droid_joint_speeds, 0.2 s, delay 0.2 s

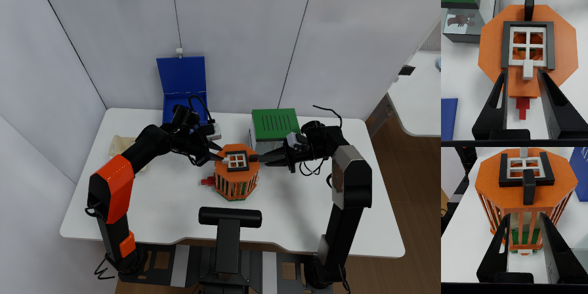R joints 7 116 -92 63 75 -87, 303 -126 180, -13 96 -27, 99 12 -2, 31. L joints -34 104 -99 42 -32 34, 292 31 219, 16 -75 -64, -98 -19 -2, 31. Camera -150 5 933, 55 3 -84, 6 -100 0

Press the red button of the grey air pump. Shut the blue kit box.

[-0.25, -0.31, 0.66, -0.76, -0.06, 0.39, 0.66, 0.10, -0.13, 0.27, -0.45, 0.12, -0.18, 0.67]
